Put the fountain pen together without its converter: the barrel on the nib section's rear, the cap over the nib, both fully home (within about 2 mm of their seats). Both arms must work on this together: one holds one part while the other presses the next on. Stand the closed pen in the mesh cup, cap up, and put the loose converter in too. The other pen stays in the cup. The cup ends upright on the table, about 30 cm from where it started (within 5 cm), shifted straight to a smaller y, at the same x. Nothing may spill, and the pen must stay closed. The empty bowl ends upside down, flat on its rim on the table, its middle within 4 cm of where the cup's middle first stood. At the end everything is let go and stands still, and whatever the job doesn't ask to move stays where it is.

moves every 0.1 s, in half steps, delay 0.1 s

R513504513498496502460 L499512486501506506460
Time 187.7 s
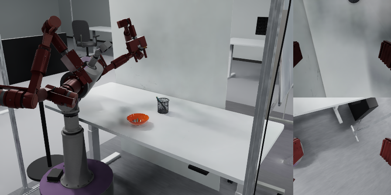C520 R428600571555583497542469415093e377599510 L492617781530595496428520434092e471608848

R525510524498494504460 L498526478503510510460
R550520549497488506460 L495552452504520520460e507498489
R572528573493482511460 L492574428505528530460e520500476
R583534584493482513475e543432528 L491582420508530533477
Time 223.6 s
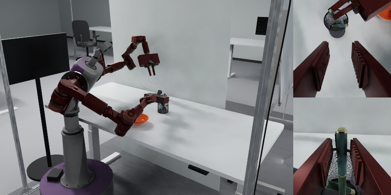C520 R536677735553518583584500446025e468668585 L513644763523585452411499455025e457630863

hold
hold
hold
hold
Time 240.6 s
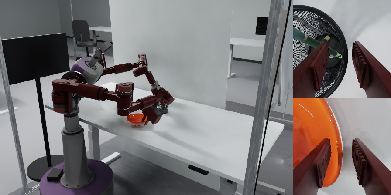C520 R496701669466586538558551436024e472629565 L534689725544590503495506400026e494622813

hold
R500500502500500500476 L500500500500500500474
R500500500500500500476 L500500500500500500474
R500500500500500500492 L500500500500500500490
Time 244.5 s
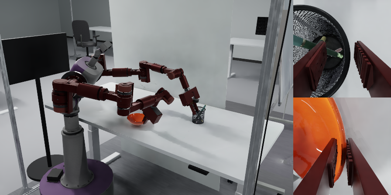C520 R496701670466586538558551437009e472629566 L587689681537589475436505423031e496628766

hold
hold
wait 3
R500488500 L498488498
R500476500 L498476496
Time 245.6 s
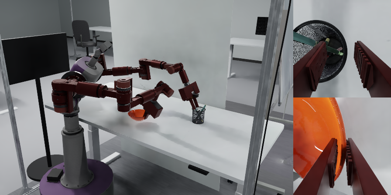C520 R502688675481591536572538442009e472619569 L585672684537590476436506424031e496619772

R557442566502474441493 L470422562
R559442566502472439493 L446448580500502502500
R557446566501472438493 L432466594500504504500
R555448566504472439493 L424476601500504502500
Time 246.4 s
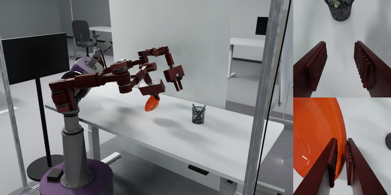C520 R524668702544578544590464475009e472603580 L557657720532591474431503427031e491615816

R533482563502474443493 L420480601500504502500
R529488561500476446493e503490530 L420480601500502504500
R523494562500476448493e508504533 L420480601500502504500
R521500562500476446493 L420478601500504504500
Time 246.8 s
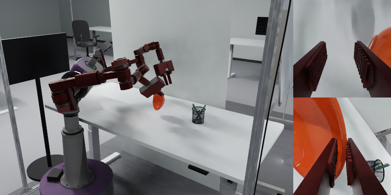C520 R531665716563554555570429490009e473604585 L539653742529592473429502429031e481618837

R517506561500476448493 L420478601
R513508561500476448493 L420480601498502502500
R513510563502476447493 L424482595498504504500
R513512563503476449493 L427482592
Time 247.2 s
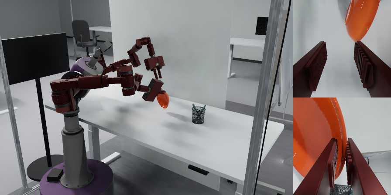C520 R535666731568523570532405499009e477620591 L519648765525593472427500432031e466622855

R512514557501478452493 L449486566500502502500
R512516555501480454493 L470492539e474520521
R506522540501486468493 L486496518e493516507
R503528524500490480493 L496500504
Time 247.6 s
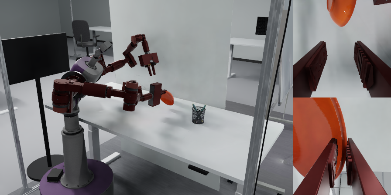C520 R537670740563504578505400501009e477638594 L513646773525593472426499433031e459624861

R503530512501496490493
R502536502
R498524500
R500514500
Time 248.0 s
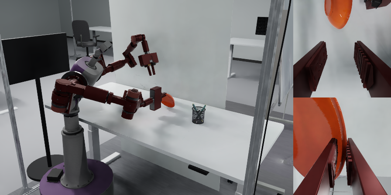C520 R537676741562501579501400501009e476648595 L513646773525593472426499433031e459625861

R500506502
hold
hold
hold
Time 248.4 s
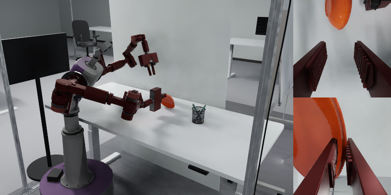C520 R537676742561501579501400501009e475649595 L513646773525593472426499433031e459625861

hold
R500496500500500500514
R500494500500500500509
R495498492496500502505
R491502487494500505500
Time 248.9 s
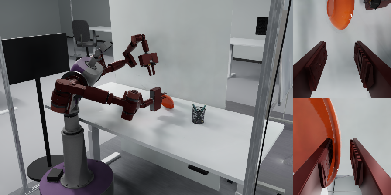C520 R536676741562503579502400502021e476645594 L513646773525593472426499433031e459625861

R486504483491500507511
R486510479489500507510
R486512477487500509513
R483518476485500512511
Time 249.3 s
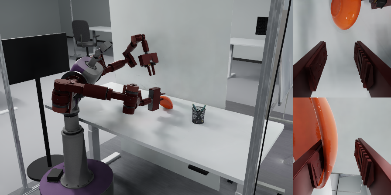C520 R533678737561513578508401510039e477636593 L513646773525593472426499433031e459625861

R484520478485500512516
R484526480485500512513
R488530481483500512515
R491532487483500512513
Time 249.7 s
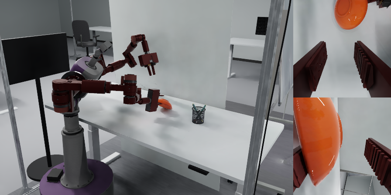C520 R530684732559528576517404521063e477622594 L513646773525593472426499433031e459625861

R493532491485500512515
R495534492485500512512
R498530496487498509511
R498528500489500507509
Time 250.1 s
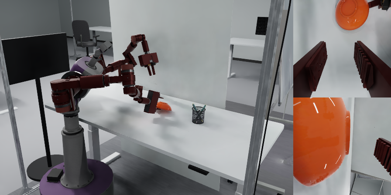C520 R529692731556542572526409533085e476611600 L513646773525593472426499433031e459625861

R500524500491500507508
R498520502493500507506e498490514
R495510494e501506494
R491502487
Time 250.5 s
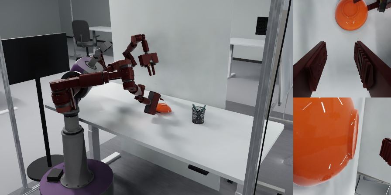C520 R528695730554547570529412537092e476608601 L513646773525593472426499433031e459625861

R488500481
R484500478
R481500476
R481500474
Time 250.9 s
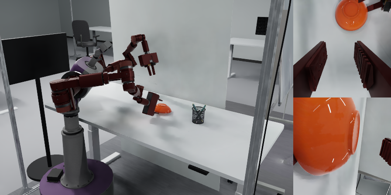C520 R525696726554547570529412537092e476609597 L513646773525593472426499433031e459625861

R481500472e500512462
R481500472e500514462
R488500485
R498500496
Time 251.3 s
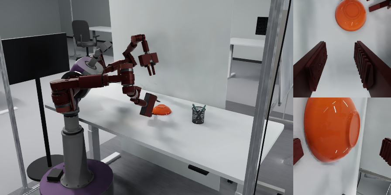C520 R521695721554547570529412537092e476610591 L513646773525593472426499433031e459625861

hold
hold
R495488494
R491476487
R481450474
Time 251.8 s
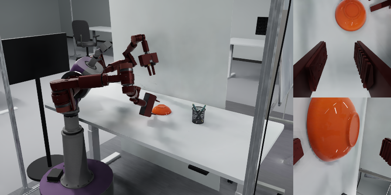C520 R519692719554547570529412537092e474605588 L513646773525593472426499433031e459625861

R472430463
R472422461
R473422459
R481442470
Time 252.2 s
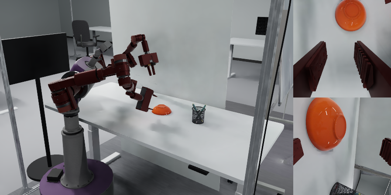C520 R513676711554547570529412537092e469593582 L513646773525593472426499433031e459625861

R490462481
R497482490
R500496498
hold
